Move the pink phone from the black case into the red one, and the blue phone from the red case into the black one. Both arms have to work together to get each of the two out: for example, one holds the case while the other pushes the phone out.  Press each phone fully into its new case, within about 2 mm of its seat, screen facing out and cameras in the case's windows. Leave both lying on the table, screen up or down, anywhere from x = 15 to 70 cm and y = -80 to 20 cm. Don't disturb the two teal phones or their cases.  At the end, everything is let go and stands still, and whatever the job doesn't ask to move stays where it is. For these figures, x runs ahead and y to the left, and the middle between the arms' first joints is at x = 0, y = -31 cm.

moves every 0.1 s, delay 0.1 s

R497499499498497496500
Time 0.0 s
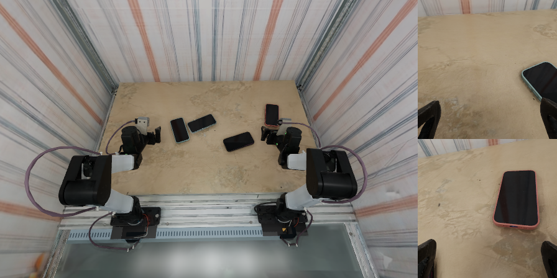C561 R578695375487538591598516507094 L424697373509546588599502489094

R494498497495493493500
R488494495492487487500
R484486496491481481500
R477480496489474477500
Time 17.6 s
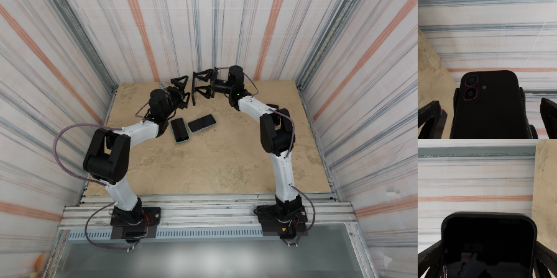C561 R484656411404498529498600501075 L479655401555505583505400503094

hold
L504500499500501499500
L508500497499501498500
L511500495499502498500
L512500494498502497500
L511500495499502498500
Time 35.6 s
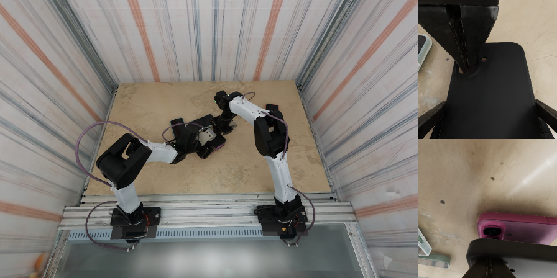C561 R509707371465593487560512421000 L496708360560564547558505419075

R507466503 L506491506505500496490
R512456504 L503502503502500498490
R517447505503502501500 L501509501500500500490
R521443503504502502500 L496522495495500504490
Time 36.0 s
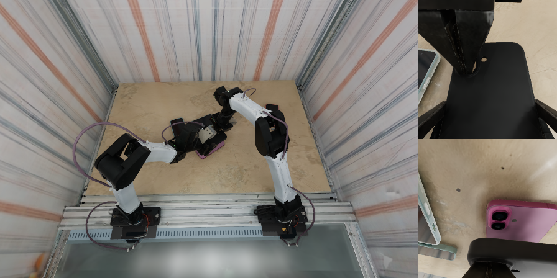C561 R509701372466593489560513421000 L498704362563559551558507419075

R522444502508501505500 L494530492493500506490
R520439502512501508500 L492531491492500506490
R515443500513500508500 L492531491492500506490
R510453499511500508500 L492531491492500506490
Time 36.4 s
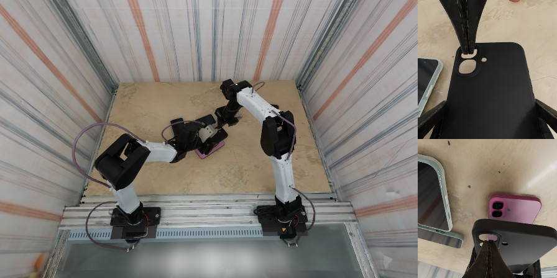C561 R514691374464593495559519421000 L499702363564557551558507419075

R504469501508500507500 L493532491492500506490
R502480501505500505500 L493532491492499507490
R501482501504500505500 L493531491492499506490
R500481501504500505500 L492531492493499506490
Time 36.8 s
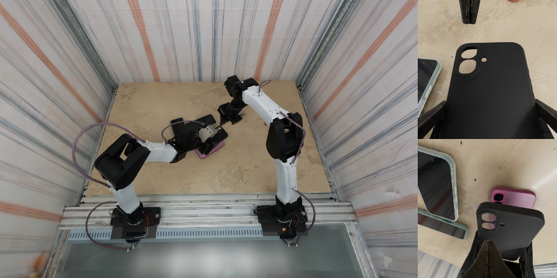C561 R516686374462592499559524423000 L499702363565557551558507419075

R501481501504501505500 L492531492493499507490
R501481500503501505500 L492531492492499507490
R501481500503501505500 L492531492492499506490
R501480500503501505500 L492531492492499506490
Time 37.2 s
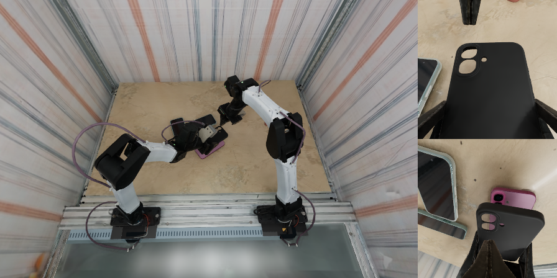C561 R516686374462592499559524423000 L499702363565557551558507419075

R501480501503501505500 L492531492492499507490
R500480501504501505500 L492531492492499507490
R500480501504501505500 L492531492492499506490
R500480501504501505500 L492531492492499506490
R500480500503501505500 L492531492492499507490
R501480500503501505500 L492531492492499507490
R501481500503501504500 L492531492492499506490
R501482500503501504500 L492531492493499506490
R500483500503501504500 L492531492492499507490
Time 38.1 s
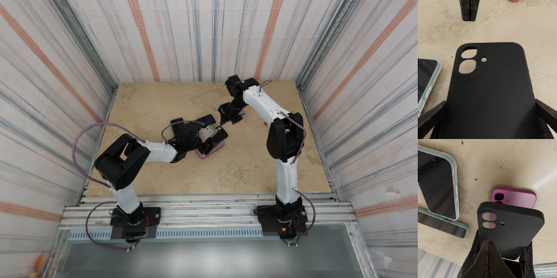C561 R516686374461592500558525423000 L499702363565557551558507419075

R500483500503500504500 L492531492492499506490
R500483500503500504500 L492531492492499506490
R500483500503501503500 L492531492492499507490
R500483500503501503500 L492531492492499507490
R500483500503501503500 L492531492492499506490
R500483501503501503500 L492531492492499506490
R500483501504501503500 L492531492492499507490
R500483501504501503500 L492531492492499506490
R511482505507498501540 L492531492492499506490
R522482510510495499540 L492531492493499507490
R542481519517490495540 L492531492492499507490
R558482526522486491540 L492531492492499506490
R572486532526482486540 L491520492492499506490
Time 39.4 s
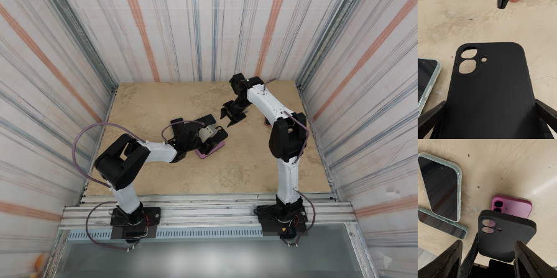C561 R523685377461592503563529428056 L499702363565557551558507419075

R580490536528478482527 L490509492492499506490
R582498538528475478511 L475506498492493506490
R582503538526474475500 L462503505493488505490
R577507537523474474500 L445512511493482505490
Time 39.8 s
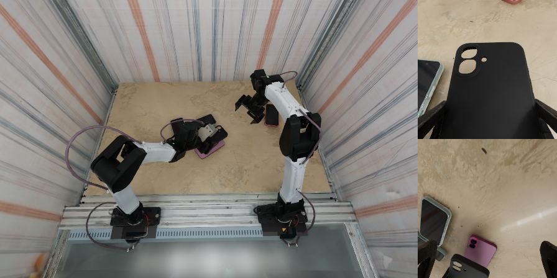C561 R547686387473595517578532446092 L498698363564556552559507419075

R572507537521475474500 L433526514491478507490
R563509534517478475500 L428538511488476507490
R557513532513481476500 L428539511488475506490
R547516527510485479500 L428535512489475505490
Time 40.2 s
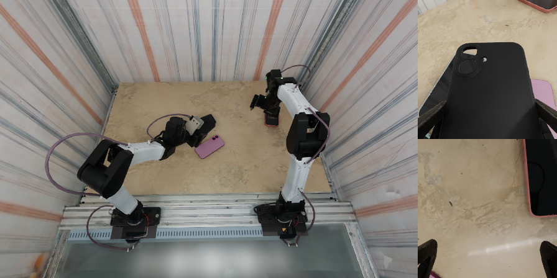C561 R567689396488595529593521470092 L482695370555555563572507430075

R541520524507487482500 L429531512490474504490
R533520518504491485500 L430529512491474504490
R527516516503493488500 L431528511492474503490
R519511511503496491500 L431528511492474502490
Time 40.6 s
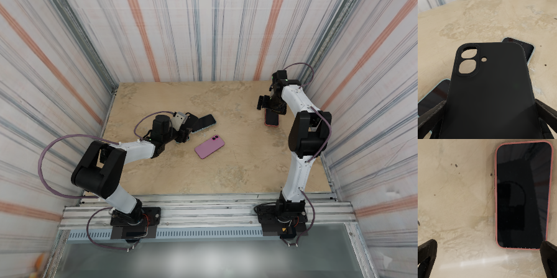C561 R577692401498594534598509483092 L463696376540556572585506448075

R513508508502498494500 L430527511492474502490
R510507506502500495500 L431526512493474502490
R509506506501501496500 L432527512493474501490
R509506505501501496500 L434527513493474501490
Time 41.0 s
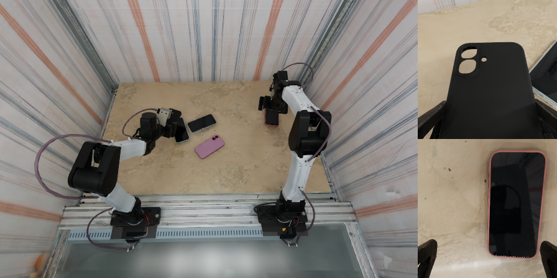C561 R579693403500594535599505487092 L444696382523556579595506468075

R509505505501501497500 L435529515493474500490
R508505505501501497500 L441530514493476500490
R508505505501502497500 L446531512493478500490
R508505505501502497500 L459538506493482500490
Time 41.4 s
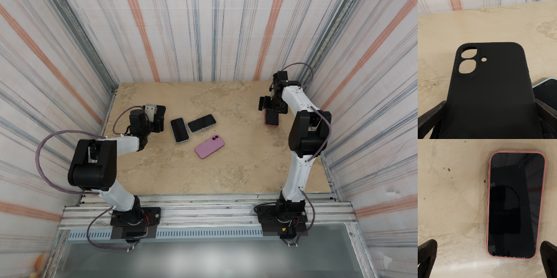C561 R579693403500594535599505487092 L427697388507555583599505488075

R508505505501502497500 L470546502493486500490
R508505505501502497500 L481549498492490500490
R508505505501502497500 L486548495492492500490
R508505505501502497500 L488539493493492500490
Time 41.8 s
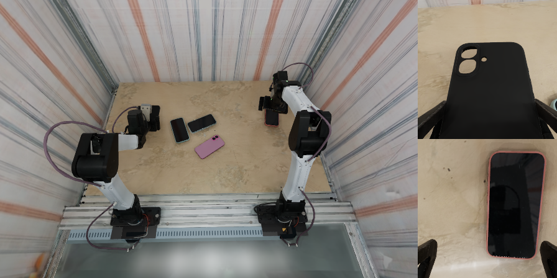C561 R579693403500594535599505487092 L422701391501556583600505496075

R507505504 L488534491493492500490
R506504503 L488533490492493500490
R504502501 L489534488491493501490
R502501501 L489536488490493501490
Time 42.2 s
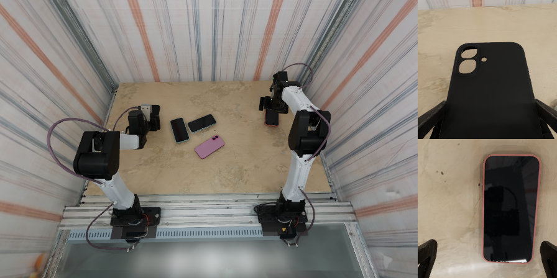C561 R581694404503593536599503486092 L421702392500554584600505497075

L489536487490493501490
L489536487490494500490
L490536487490494500490
L490536487490494500490
L490536487490494500490
L490536487490494500490
L490536487490494500490
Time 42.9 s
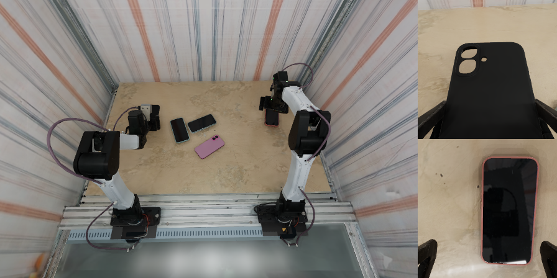C561 R581694404503593536599502486092 L421702392499554584600505498075

L490533488491494501490
L492525489493496501490
L496513493496497500490
L497506496
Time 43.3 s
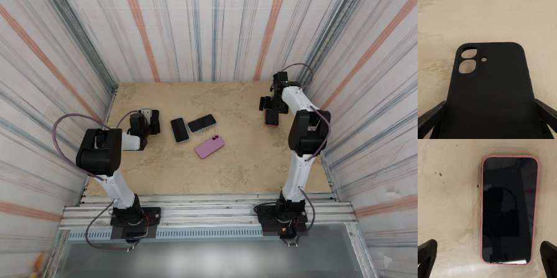C561 R581695404503593536599502486092 L419709389496559581600505501075

L498506496
L499506496
L499506497
L499506496
L499506496
L499506496
L499506496
L499506496
L499506496
L499506497
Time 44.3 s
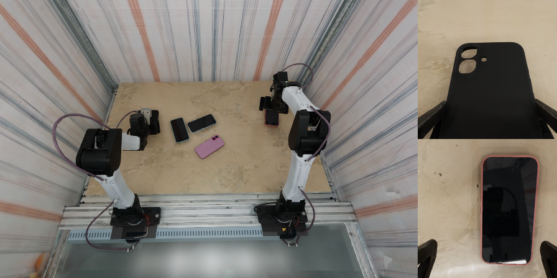C561 R581695404503593536599502486092 L419709389495559580600505502075

L499505498
L500504498
L500504498
R505504507 L500508498
R510508514 L500513498
R516512524 L500517497498500500490
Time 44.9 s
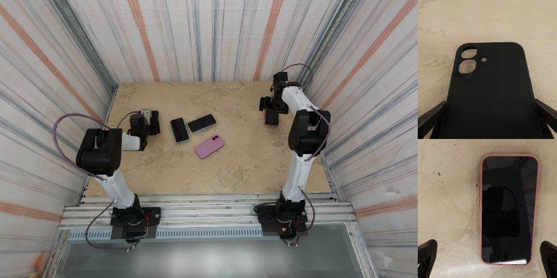C561 R582696404503594535599502486092 L419710389495560580600505503075

R519508532 L500516498
R518503533503499500500 L500512500
R515501530503498501500 L500509501
R510502522 L500507500
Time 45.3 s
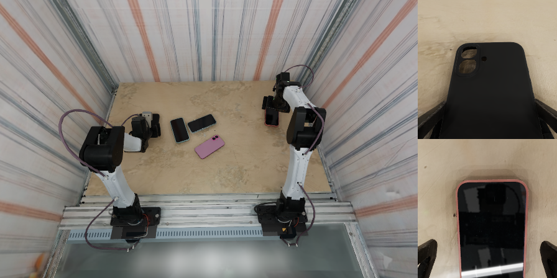C561 R589703413505593536598501483092 L419715388495561579600505503075

R506504514 L500507498
R500505507499497502500 L500507497
R497505503499497502500 L500507497
R495505501499497502500 L500507497497500501490
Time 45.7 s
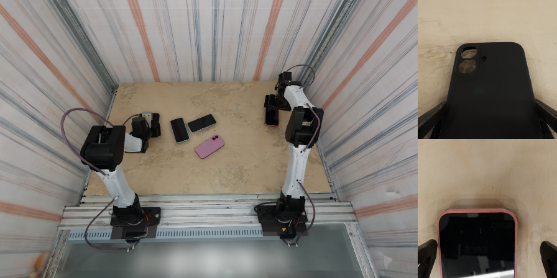C561 R593707418506593536598501482092 L419715389495560580600505503075

R494508502499497502500 L500507497497501501490
R492511502499497502500 L500507497497500501490
R490514502499497502500 L500507497
R490514502499497502500 L500507497497500501490
R490514502499497502500 L500507497497501501490
R491513502499497502500 L500507497497501501490
R492513502499497502500 L501507497497501501490
R494513501499497502500 L501507497497500500490
R494513501499498502500 L500507497497500500490
R494513501 L500507497497500501490
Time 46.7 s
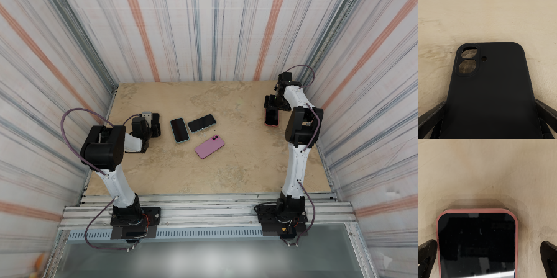C561 R593707418506593536599500483092 L419715389495560580600505503075

R494513501 L500507497497500501490
R494513501 L500507497497501501490
R494513501 L500507497497501501490
R494513501 L500507497497500501490
R494513501 L500507497497500500490
R494513501 L500507497497500501490
R494513501 L500507497497500501490
R494513501 L500507497497501501490
R495513501 L500507497497500501490
R494513501 L500507497497501501490
R494513501 L500507497497501501490
R494513501 L500507497497501501490
R494513501 L501507497497500500490
R494513501 L501507497497500500490
R494513501 L500507497
R495513501 L500507497497501501490
R495513501 L500507497497501501490
R494513501 L500507497
R495505501 L500507497
R496496501 L500507497
R497485500500499501500 L500507497
R498474500 L500507497
R496468501 L501507497
R493463501 L500507497
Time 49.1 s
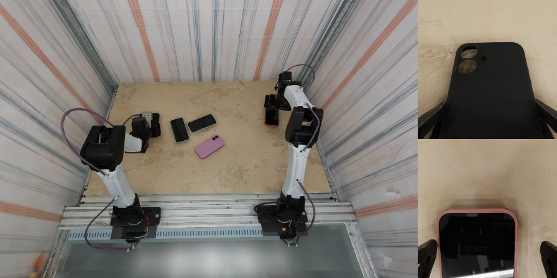C561 R593706418506593536599500483092 L419715389495560580600505503075

R489471498499497502500 L500507497
R486482494497497503500 L501507497
R487490493496497503500 L501507497
R489492494497497502500 L500507497
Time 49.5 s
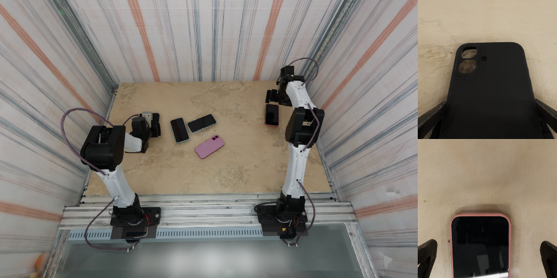C561 R593699420506592538599501483092 L419715389495560580600505503075

R490490496498498502500 L500507497
R490488496499498502500 L501507497
R490488497499498502500 L501507497
R490488497499498502500 L500507497
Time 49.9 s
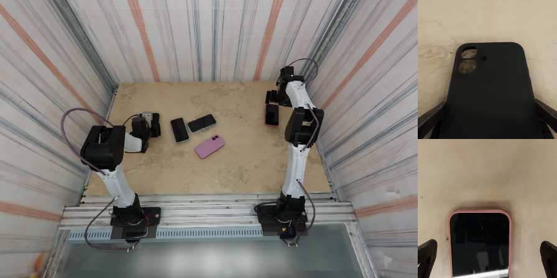C561 R593700419506593536599500483092 L419715389495560580600505503075

R490488497499498502500 L500507497
R490488498500498502500 L500507497
R490488498500498502500 L501507497
R490488499500498502500 L500507497
